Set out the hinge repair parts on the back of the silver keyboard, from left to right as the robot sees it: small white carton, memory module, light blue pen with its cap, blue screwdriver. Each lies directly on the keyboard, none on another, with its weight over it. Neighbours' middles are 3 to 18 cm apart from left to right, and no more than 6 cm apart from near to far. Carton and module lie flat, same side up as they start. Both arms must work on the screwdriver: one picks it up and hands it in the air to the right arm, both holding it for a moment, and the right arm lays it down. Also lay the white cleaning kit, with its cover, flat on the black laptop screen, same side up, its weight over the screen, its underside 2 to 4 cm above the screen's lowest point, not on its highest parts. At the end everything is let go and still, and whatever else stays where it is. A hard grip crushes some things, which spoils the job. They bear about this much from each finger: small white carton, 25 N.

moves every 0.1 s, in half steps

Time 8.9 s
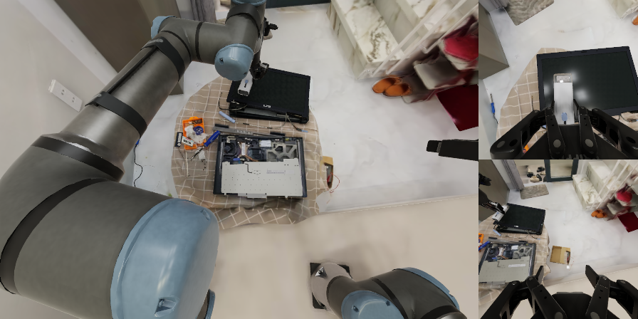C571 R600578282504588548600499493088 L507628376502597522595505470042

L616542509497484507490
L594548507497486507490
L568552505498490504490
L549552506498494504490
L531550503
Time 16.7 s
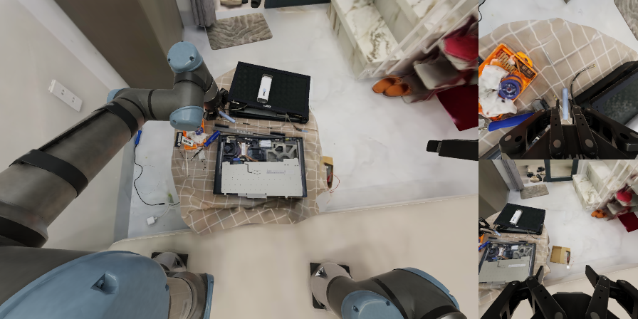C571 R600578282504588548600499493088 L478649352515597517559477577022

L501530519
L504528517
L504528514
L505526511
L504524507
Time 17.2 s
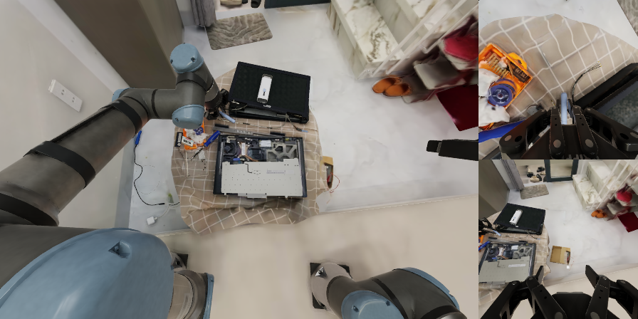C571 R600578282504588548600499493088 L478653354516597516559478577022

L505518504
L504514502
L503510501
L502508499
L502506499
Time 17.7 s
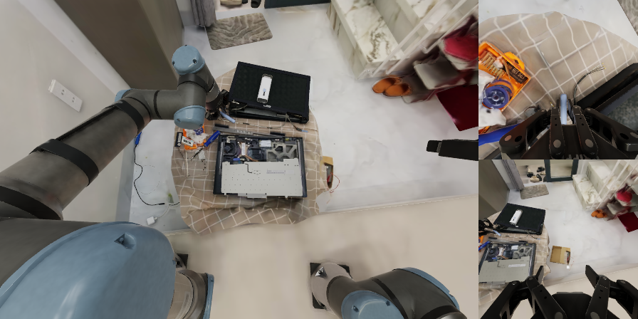C571 R600578282504588548600499493088 L478655355516597516559478577022

L502506499
L502504499
hold
hold
hold
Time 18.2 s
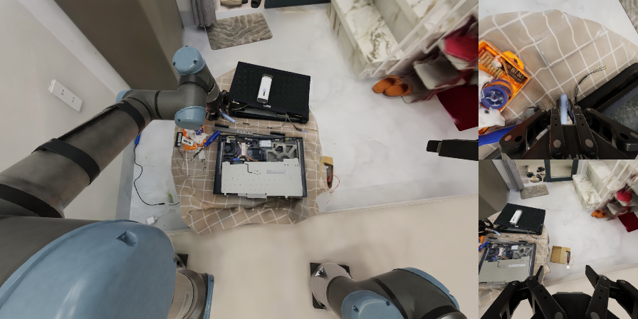C571 R600578282504588548600499493088 L478655355516597516559478577022

hold
hold
L500500500500500500477
L500500500500500500477
L500500500500500500477
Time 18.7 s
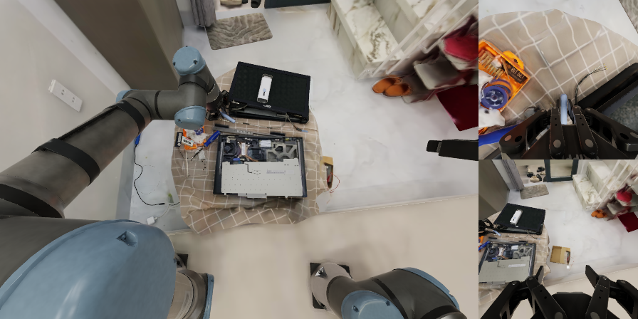C571 R600578282504588548600499493088 L478655355516597516559478577018

L500500500
L500500500500500500486
L500500500500500500487
L500500500500500500487
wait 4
L496490498
L495482496
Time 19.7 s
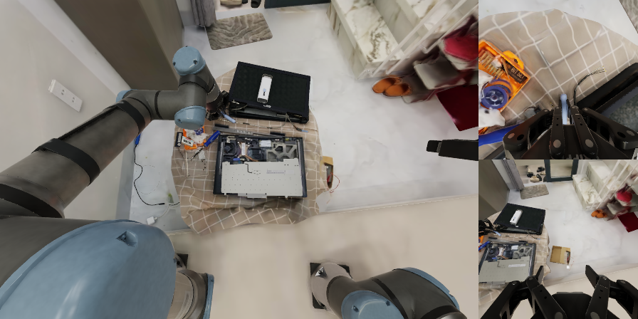C571 R600578282504588548600499493088 L478655355516597515559478578013

L490462492
L488444489
L486440490
L487442492
L491456494
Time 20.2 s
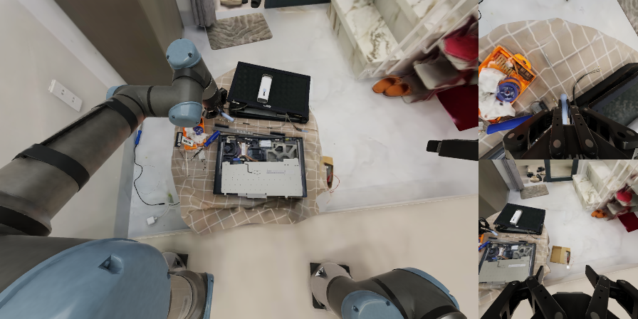C571 R600578282504588548600499493088 L477649353516598515559478578013

L493470497
L496482498
L497488499
L498492501
L499496503
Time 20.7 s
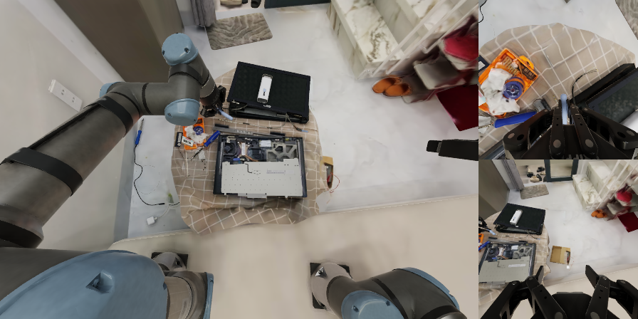C571 R600578282504588548600499493088 L476646353516597515559478578013

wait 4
L500504500
L500504500
L500504500
hold
hold
hold
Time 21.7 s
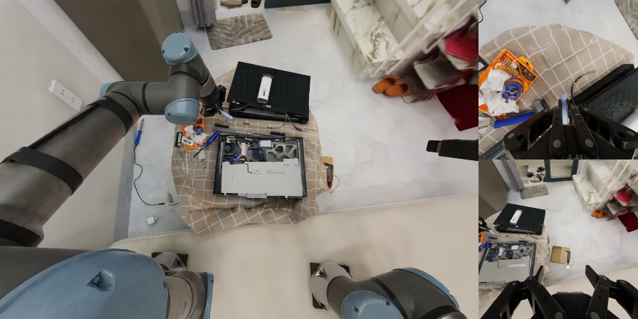C571 R600578282504588548600499493088 L476646353516597516559478577013

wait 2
L507486488
L511474481
L539464443498508501490
L562456409499516503490
L587462370498530508490
L605468344498544511490
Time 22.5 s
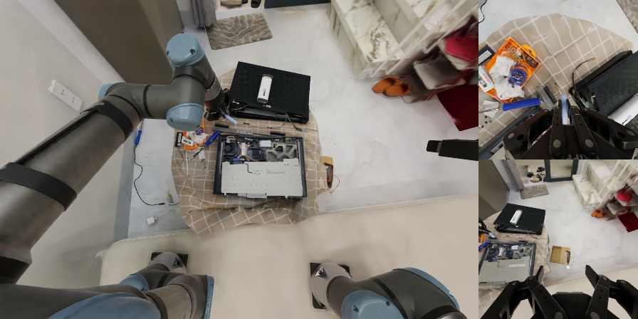C571 R600578282504588548600499493088 L483642343516598514564479574013

L614478325497556514490
L622486315496564515490
L624492312495568518490
L625496309495572518490
L617500319495572518490
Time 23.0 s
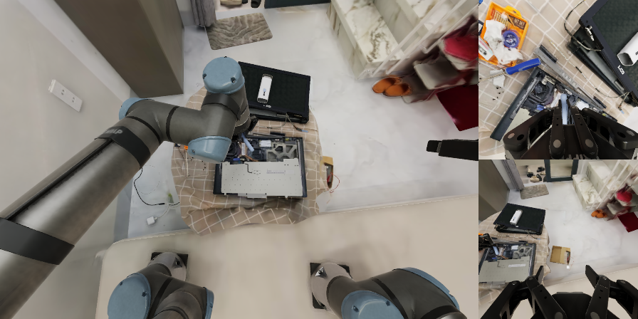C571 R600578282504588548600499493088 L501640316511599507586487550013

L609502329495574518490
L593508351495574518490
L582510371495572518490
L568516392494564516490
L556518410496556515490
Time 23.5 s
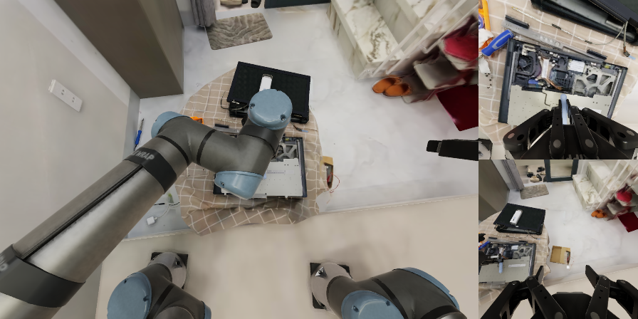C571 R600578282504588548600499493088 L515641295504600501599496515013

L544522430498540511490
L536526445498528508490
L525530462499516503490
L517534475499508503490
L510532486
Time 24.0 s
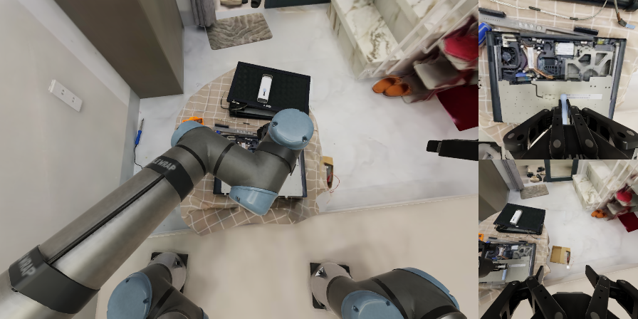C571 R600578282504588548600499493088 L520645287500600500600500501013

L506530491
L502520496
L502514499
L502508499500500500514
L500504500500500500512
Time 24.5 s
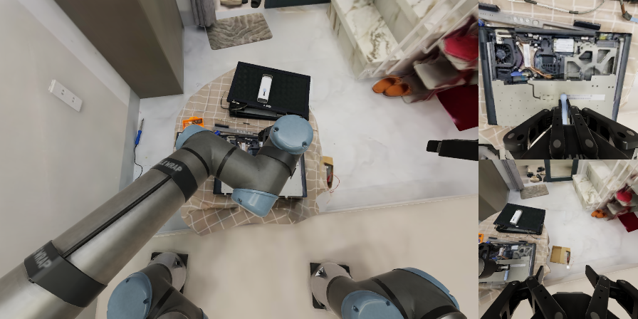C571 R600578282504588548600499493088 L521648286500600500600500501013

L500502500500500500512
L500500500500500500512
L500500500500500500509
hold
hold
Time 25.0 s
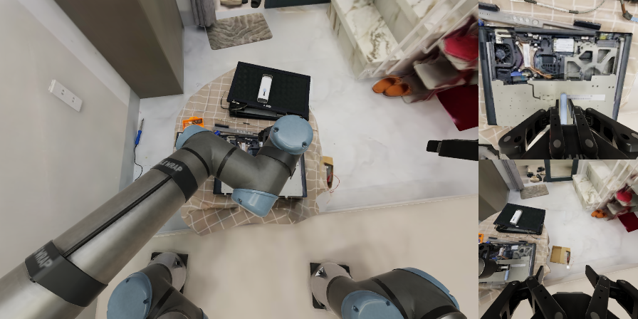C571 R600578282504588548600499493088 L521648286500600500600500501025

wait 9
L498484501
L498468501
L471454514500496500507
L444442528501490502507
L397446551503470505507
L361452569504452509507
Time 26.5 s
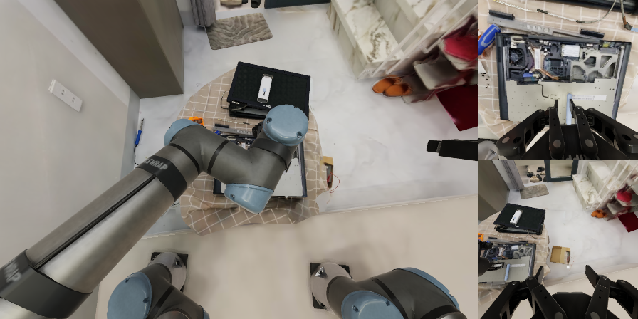C571 R600578282504588548600499493088 L515643289499600500600501505031

L332464583506430513500
L314476588507412517500
L304486592508402519500
L300492592509396521500
L300500592507392522500
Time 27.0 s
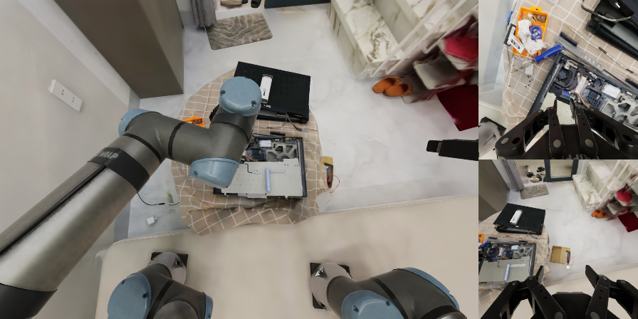C571 R600578282504588548600499493088 L488639303490599501587508548032

L300508592507392522500
L316518584507394522500
L331530579509398521500
L371536559507416517500
L408542542506434513500
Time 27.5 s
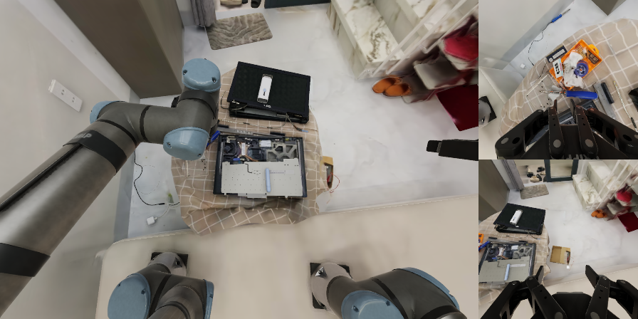C571 R600578282504588548600499493088 L462642315480598496550513586032

L444532528504456509500
L469522516503474505500
L484512508501486502500
L491506504501494502500
L494504502
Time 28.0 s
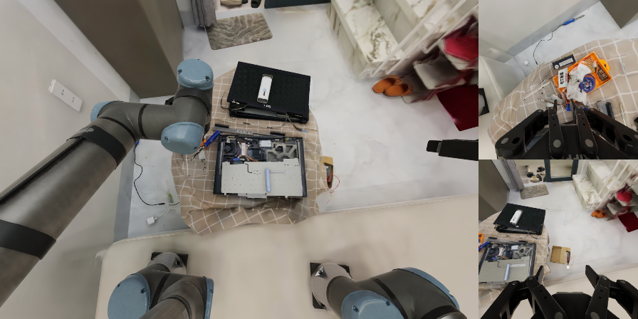C571 R600578282504588548600499493088 L457645317478597495537513592032

hold
hold
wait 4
L491500504
L479502509
L467504515502500499500
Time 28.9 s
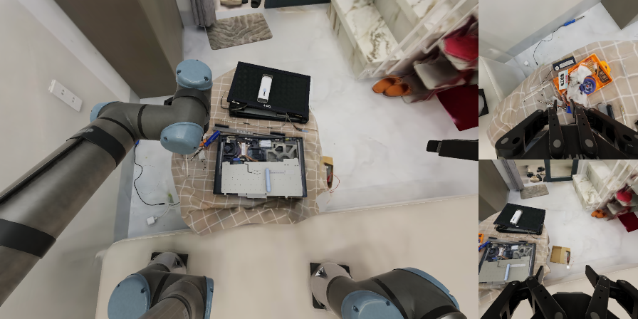C571 R600578282504588548600499493088 L455646318478597495536513592032

L457506519503500498500
L453508519505500497500
L453508519507500496500
L456508517508500497500
L458506516508500497500
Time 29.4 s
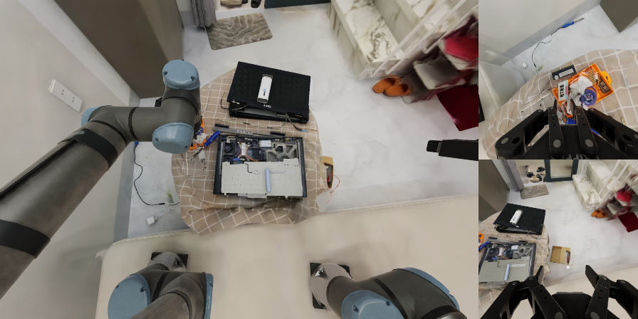C571 R600578282504588548600499493088 L449647320479598497536511593032

L462506515508500497500
L464506514508500497500
L472510512
L475512509
L483516507
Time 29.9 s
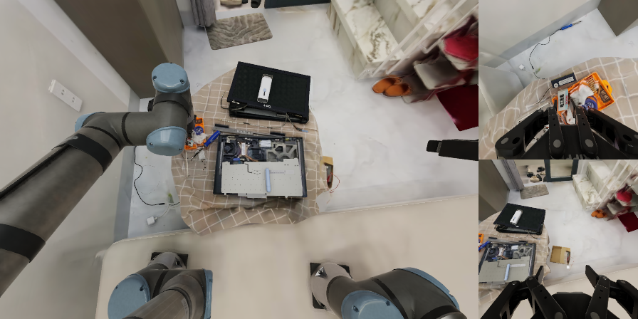C571 R600578282504588548600499493088 L444649322480598500536507593032

L488518503
L492520503
L496520501
L497514499
L498510501
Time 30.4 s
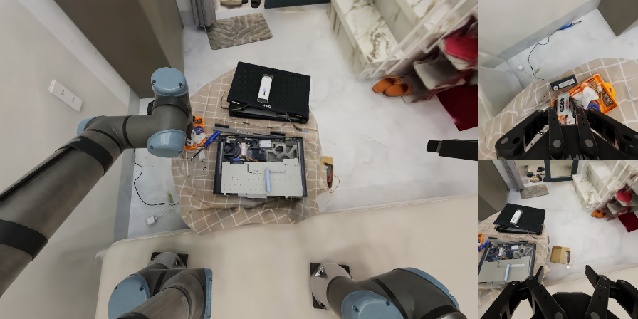C571 R600578282504588548600499493088 L442651323480598501536507593032

L500506500
hold
hold
hold
hold
L500500500500500500488
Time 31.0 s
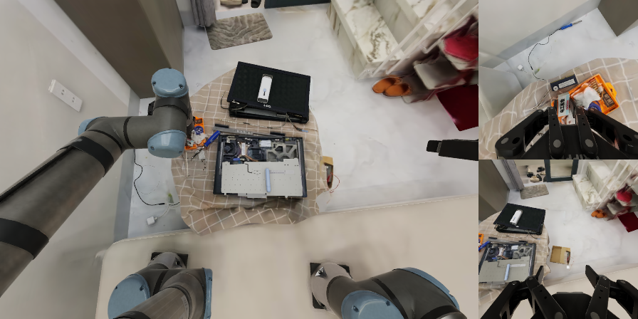C571 R600578282504588548600499493088 L442652323480598501536507593032

L500500500500500500488
L500500500500500500488
hold
hold
hold
